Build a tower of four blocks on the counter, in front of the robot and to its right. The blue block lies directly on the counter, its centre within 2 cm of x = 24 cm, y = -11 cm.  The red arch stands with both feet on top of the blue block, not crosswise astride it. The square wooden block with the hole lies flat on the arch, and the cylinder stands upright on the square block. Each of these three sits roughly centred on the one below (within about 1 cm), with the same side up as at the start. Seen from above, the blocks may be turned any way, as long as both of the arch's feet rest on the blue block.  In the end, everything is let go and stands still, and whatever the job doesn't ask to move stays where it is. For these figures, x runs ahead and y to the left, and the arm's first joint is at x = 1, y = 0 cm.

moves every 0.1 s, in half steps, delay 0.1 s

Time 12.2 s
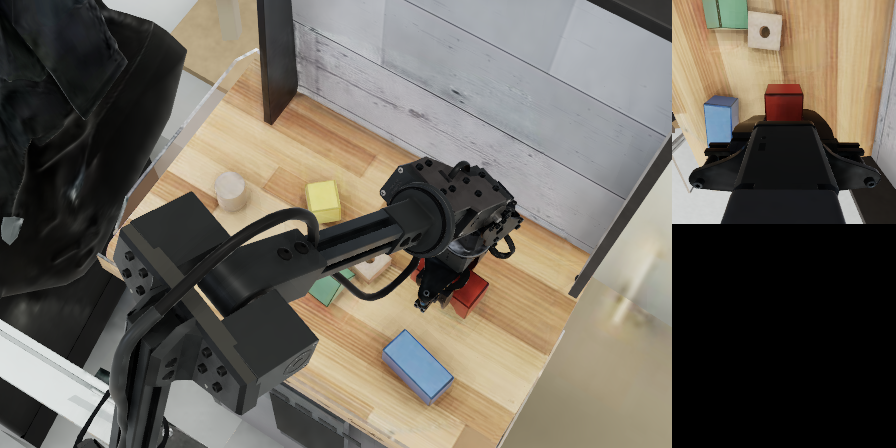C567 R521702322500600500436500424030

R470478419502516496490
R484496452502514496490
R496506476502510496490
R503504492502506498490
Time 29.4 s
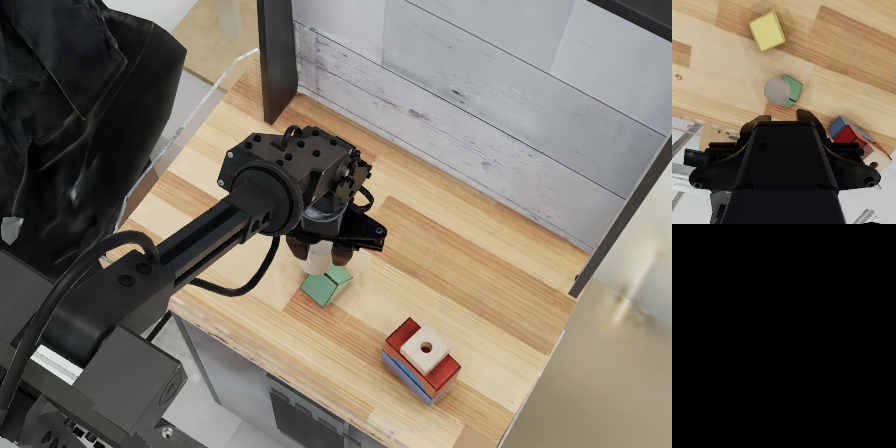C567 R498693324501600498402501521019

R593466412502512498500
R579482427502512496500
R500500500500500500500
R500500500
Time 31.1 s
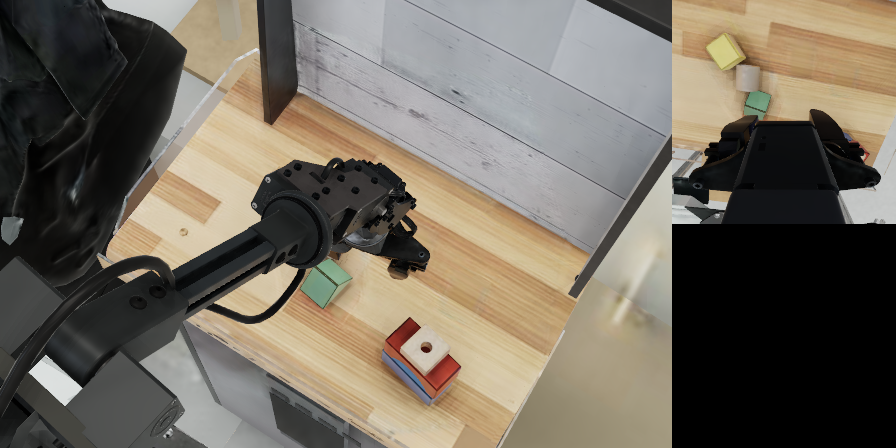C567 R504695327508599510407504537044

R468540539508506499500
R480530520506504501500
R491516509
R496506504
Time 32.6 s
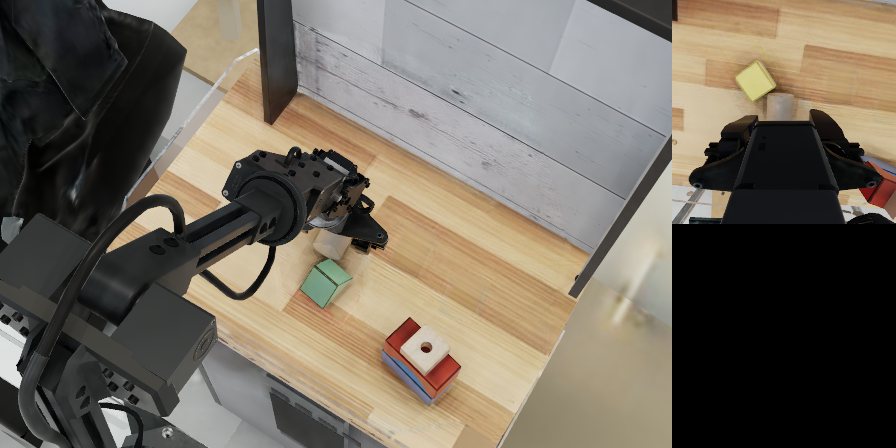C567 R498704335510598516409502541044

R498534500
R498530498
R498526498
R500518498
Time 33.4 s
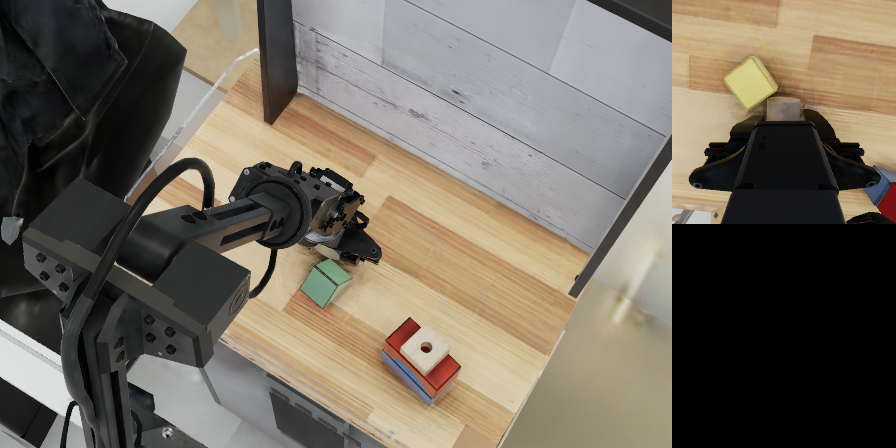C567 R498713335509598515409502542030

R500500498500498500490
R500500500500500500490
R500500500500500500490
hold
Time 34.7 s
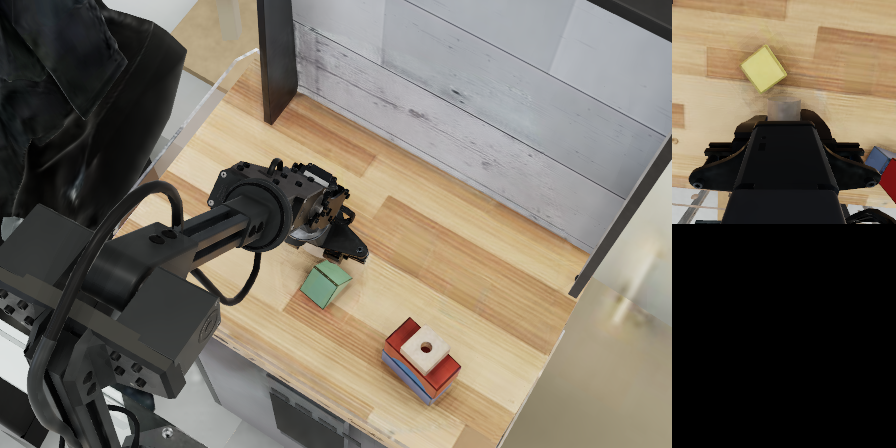C567 R493707333509599514410502544027

R422500475500500498490
R428516477502500498490
R449524485
R469526493
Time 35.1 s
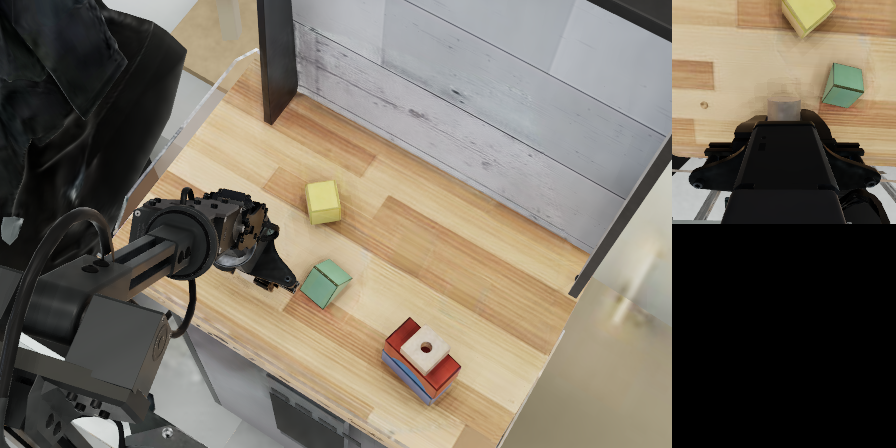C567 R479709327509599512412502548027

R486522499
R494518497
R498510500
R500506500
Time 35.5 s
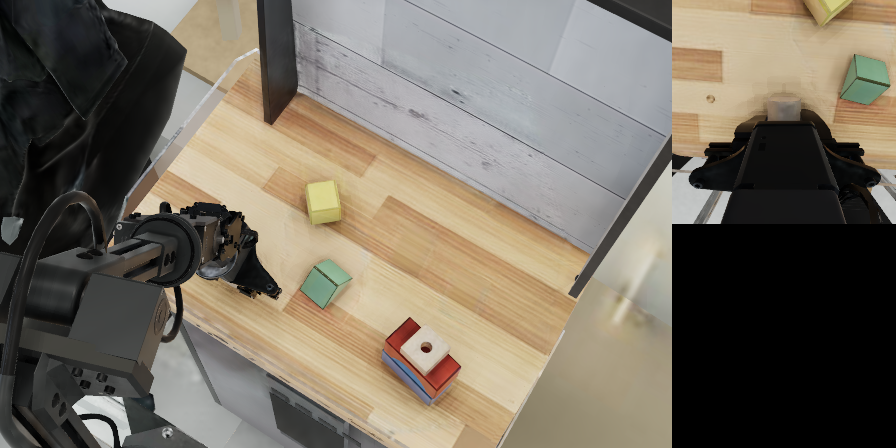C567 R476712327510598514412502547027

R500504500500500500525
R500502500500500500525
R500500500500500500517
hold
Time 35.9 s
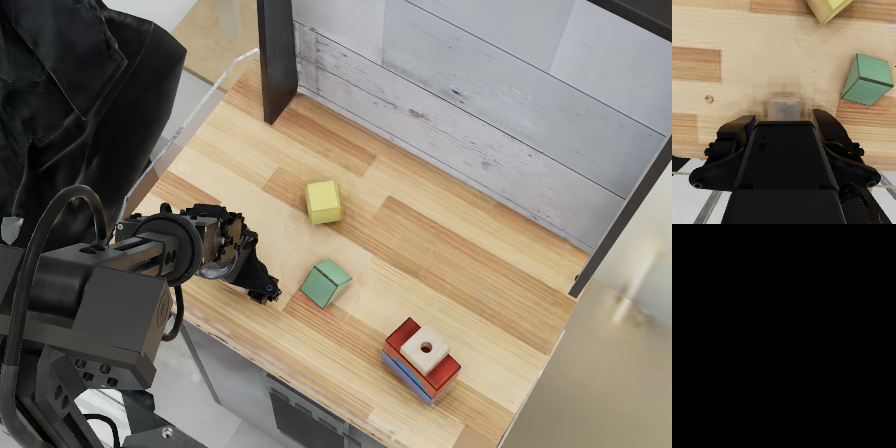C567 R476713327510598514412502547050

hold
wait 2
R500496500489500505500
R502492500481500508500
R503486506468502517500
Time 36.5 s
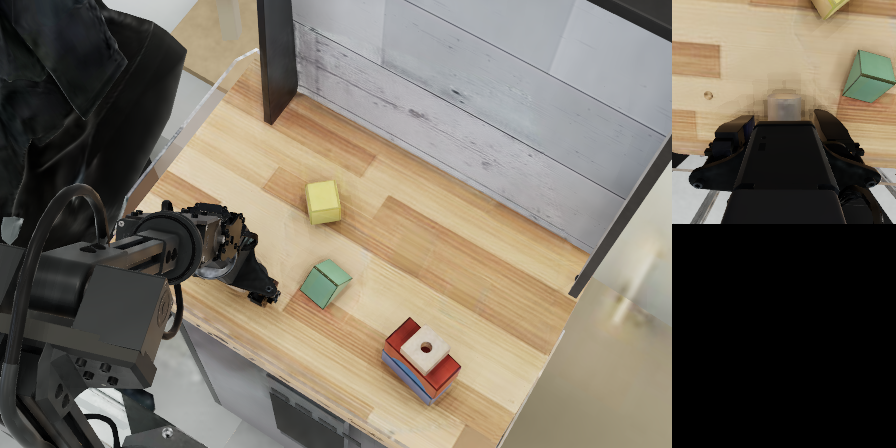C567 R475712326507599508411502546051

R505484509460502522500
R509486509453504526500
R509490509447504527500
R509498509449502527500
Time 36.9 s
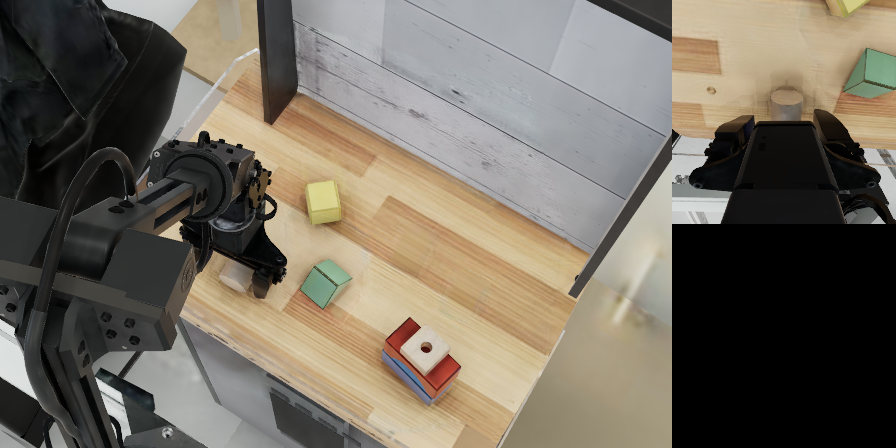C567 R476709327490596474411503545051

R507502507449502527500
R506506505458504524500
R506510505466502519500
R504510502479502512500
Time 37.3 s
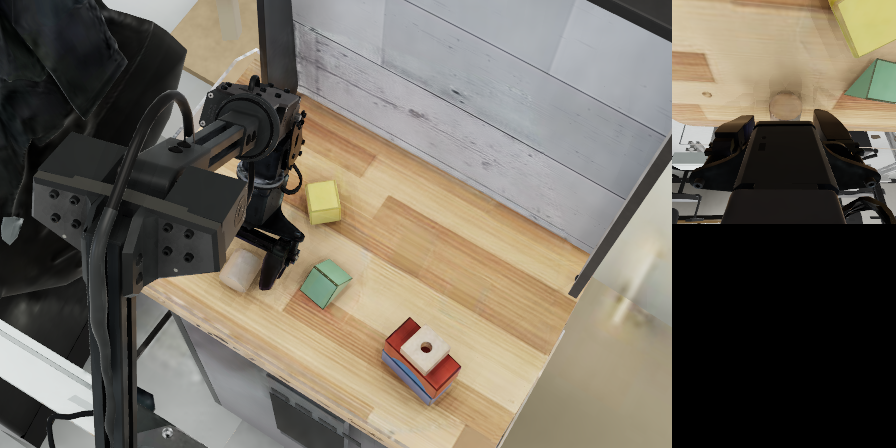C567 R477710328476582448410502545051

R504510502489502507500
R502502500493502505500
hold
hold
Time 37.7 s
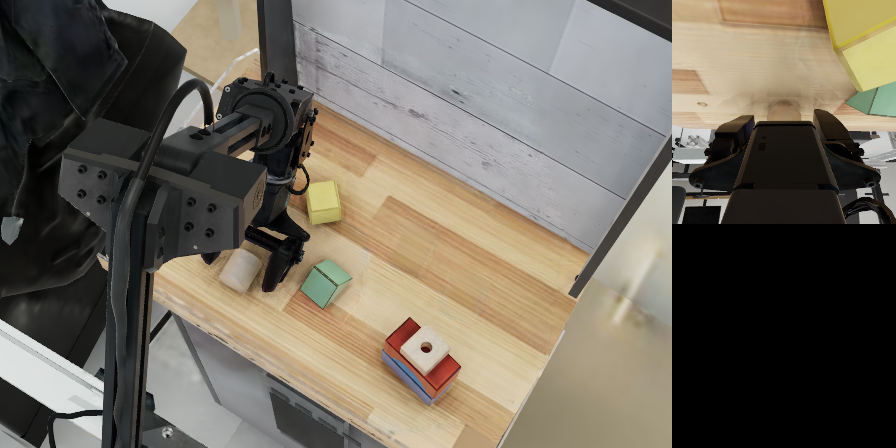C567 R477712328473577442411502545051

R502496502
R502496502
hold
hold
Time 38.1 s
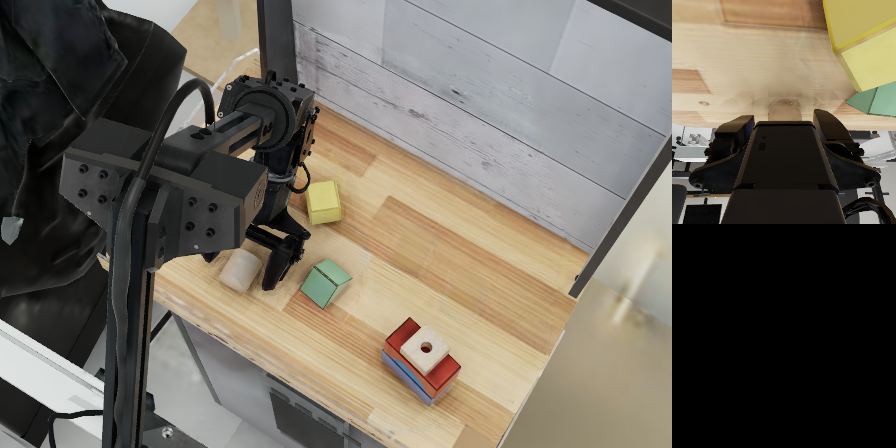C567 R477711329472577442411502545051

hold
hold
R500502500500498500466
R500500500500500500466
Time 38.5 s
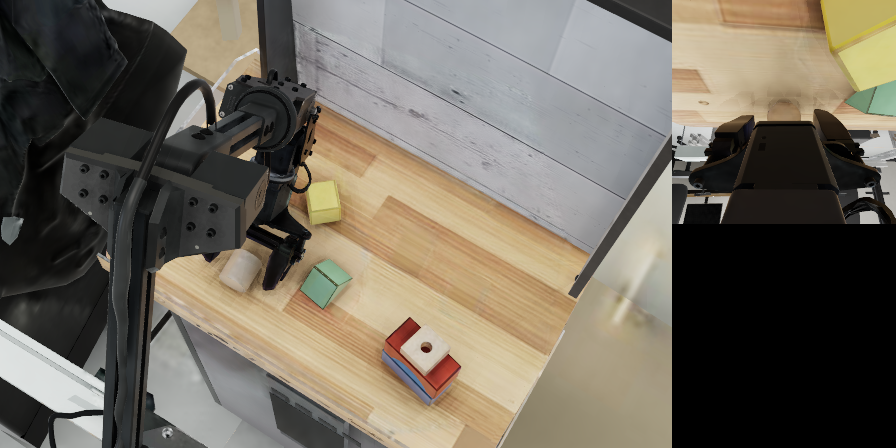C567 R477711329472577442411502545045

R500500500500500500479
R500500500500500498490
R500500500500500498490
R500500500500500500490
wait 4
R502480502
R503462506
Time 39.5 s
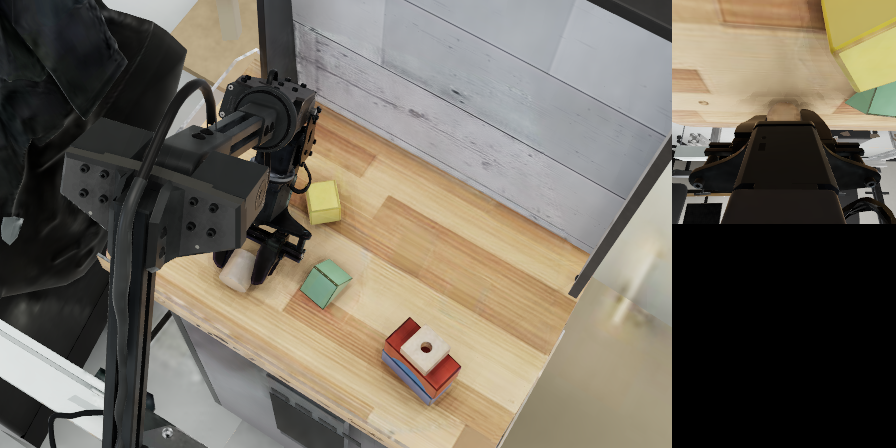C567 R477711328472575441411502545028

R512448503510510483490
R518440498519518468490
R542438480531530451490
R561442468536538437490
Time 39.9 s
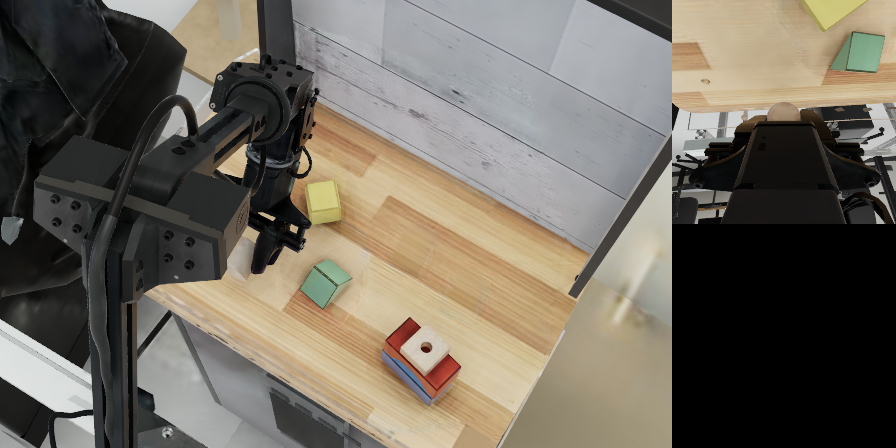C567 R480701327481585451418514556028

R574444459538542433490
R576452457540540434490
R577460455538540433490
R577462453538540433490
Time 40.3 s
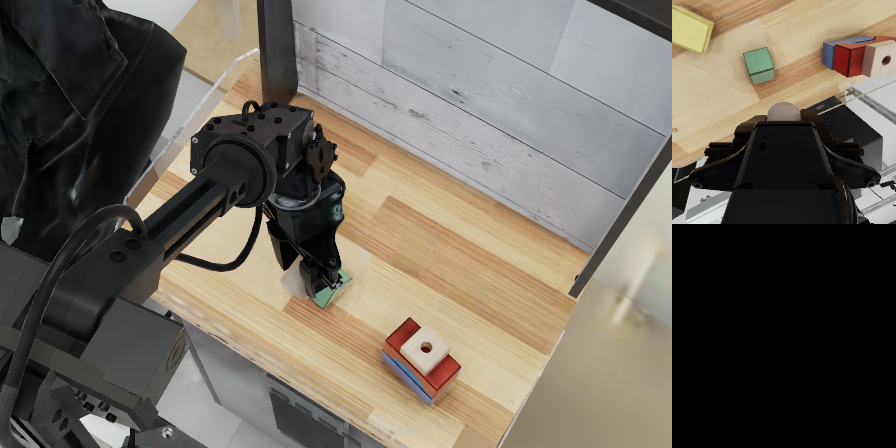C567 R494692319510596473447528580028

R577468449536540435490
R579472449536540435490
R564490456536540435490
R550508465534540435490
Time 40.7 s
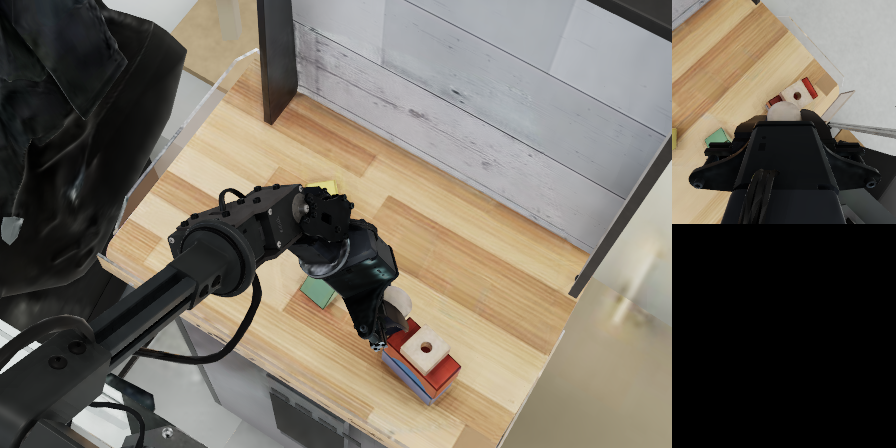C567 R510687309550585487489522597028

R524518482525528450490
R504520496517518465490
R496518500505506484490
R494510501
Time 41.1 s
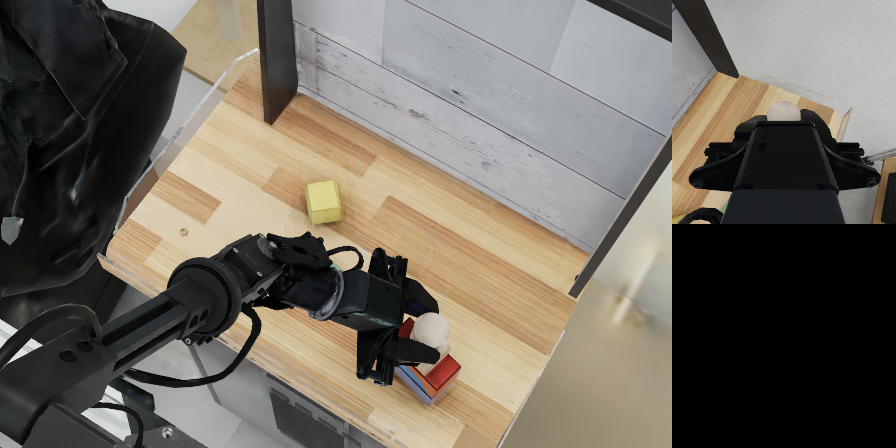C567 R515689305574566489516499599028

R496504500
R498502500
hold
R498506500
R498512500
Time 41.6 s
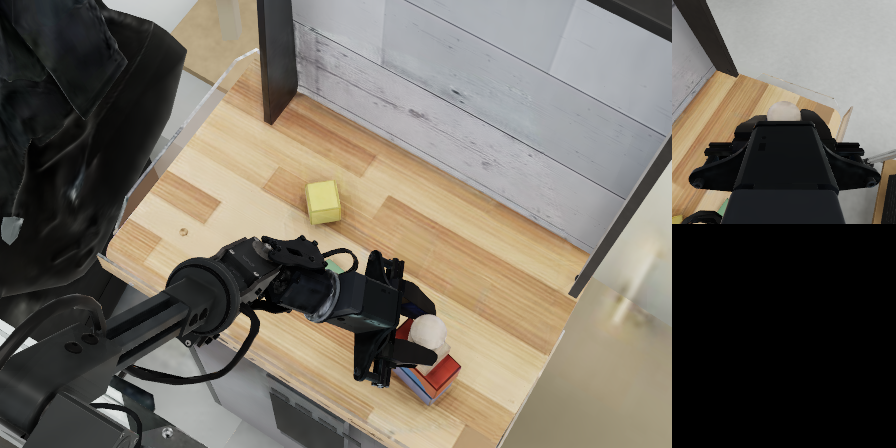C567 R515689305575565488515500599028

R498514500
R498516500
R500516502
R498514502
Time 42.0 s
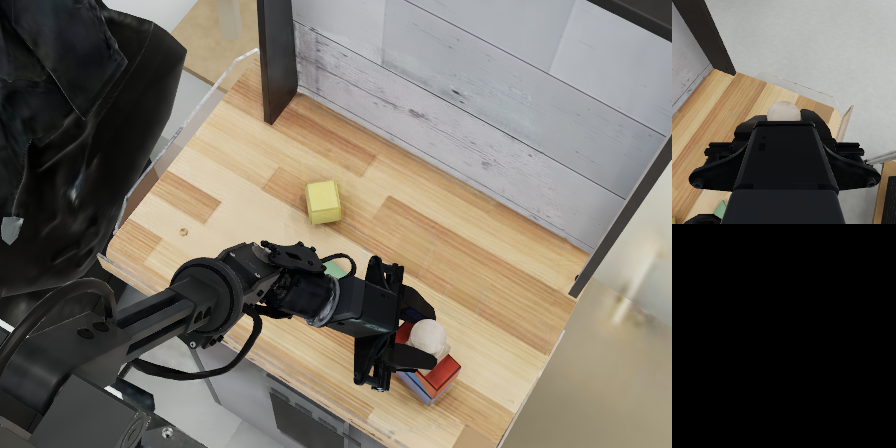C567 R515691305575565488515501599028

R498510500
R498506500
R498504500500500500525
R498502502500500500525
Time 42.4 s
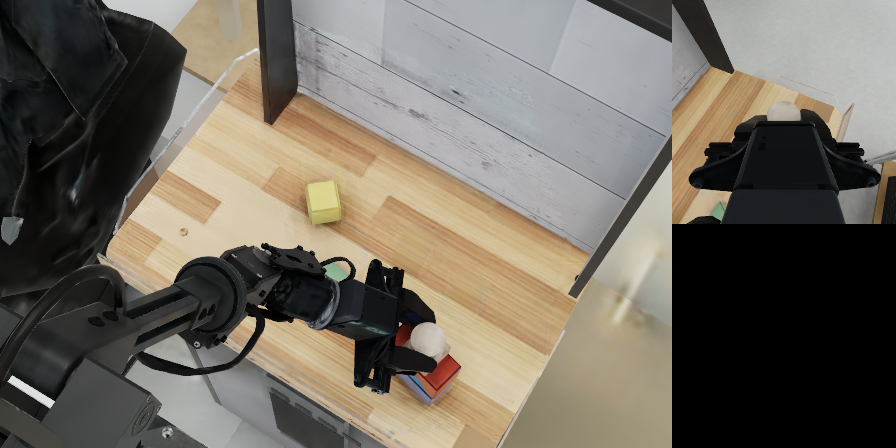C567 R515693305575564487516501599031

R498502502500498500517
hold
hold
hold
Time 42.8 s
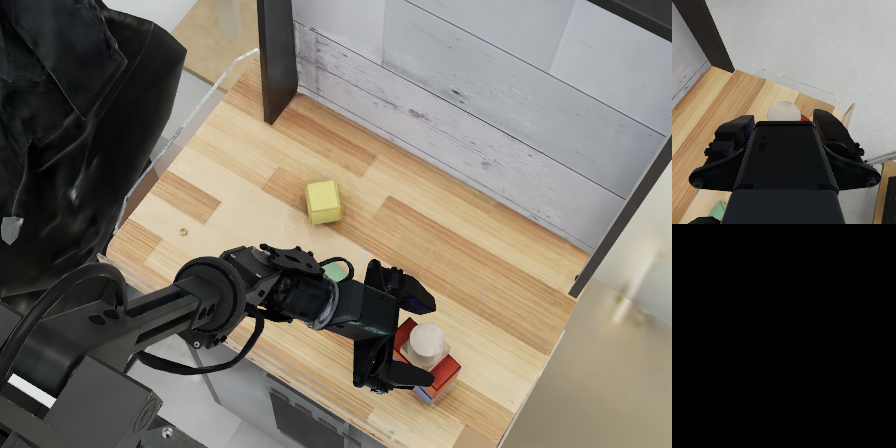C567 R515693305576564487515501599051

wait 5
R494488503
R487474507
R471452511
R461436510
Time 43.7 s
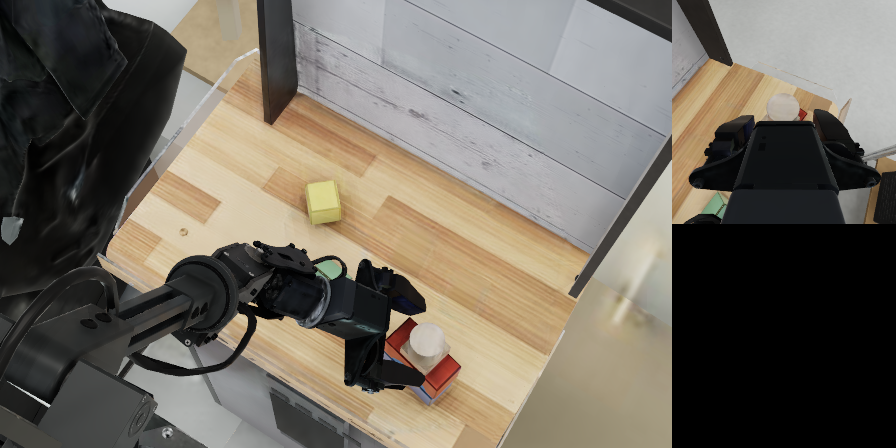C567 R512692305574566486515505599051

R462440515506498499500
R471450513508498499500
R485470509
R495486506
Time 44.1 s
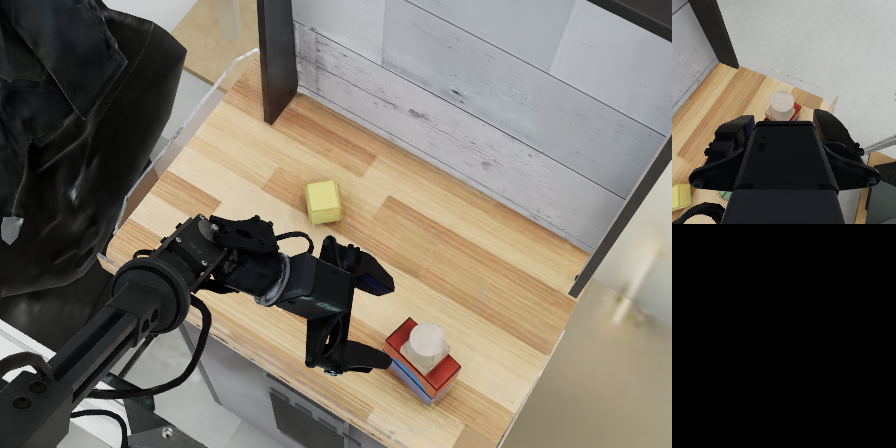C567 R506683306575565487515504599051

R498494502
R500494502
R500494502
R500494500
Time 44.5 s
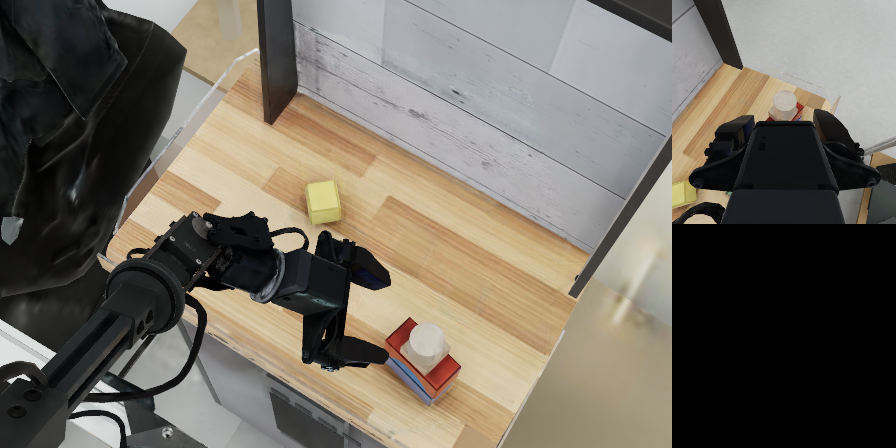C567 R505682307575565488514503599051

R500496500
hold
hold
hold
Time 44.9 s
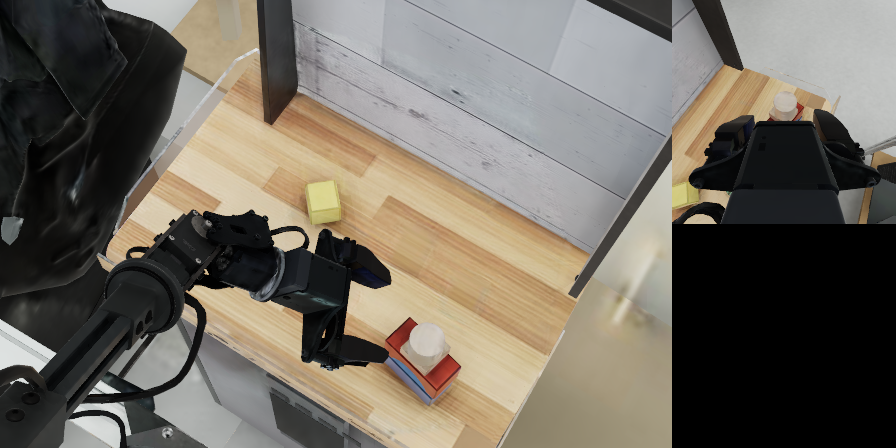C567 R505681307575565488515502599051

hold
hold
hold
hold
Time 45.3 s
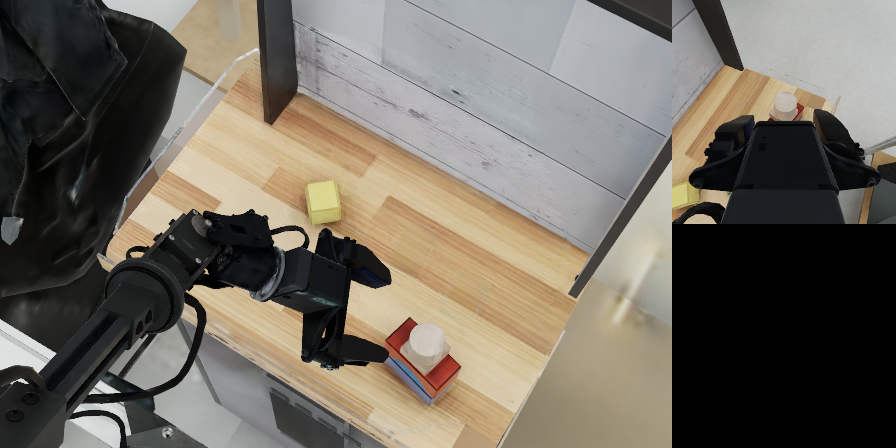C567 R505681307575565488515502599051

hold
hold
hold
hold
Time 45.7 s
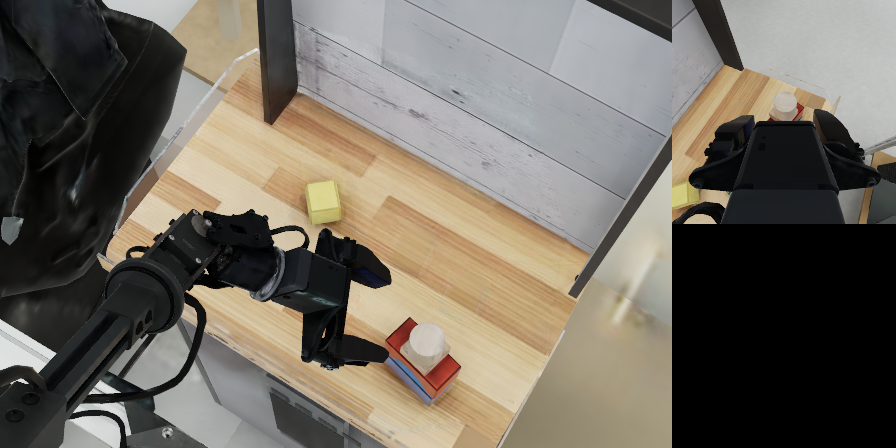C567 R505681307575565488515502599051

hold
hold
hold
hold
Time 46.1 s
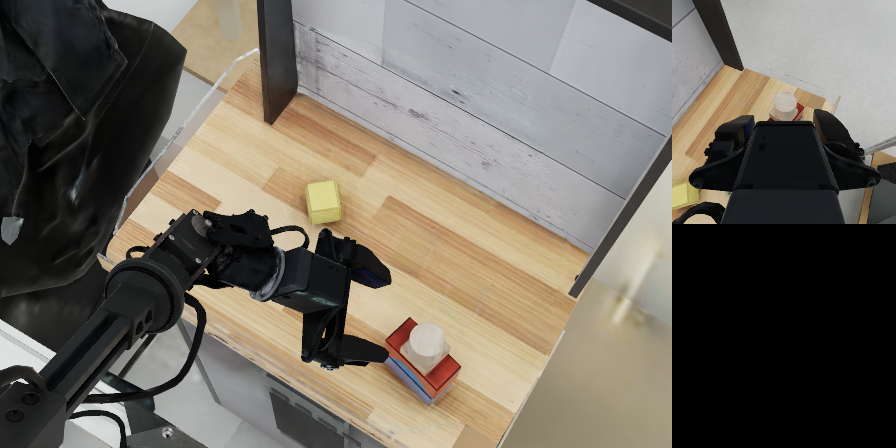C567 R505681307575565488515502599051

done
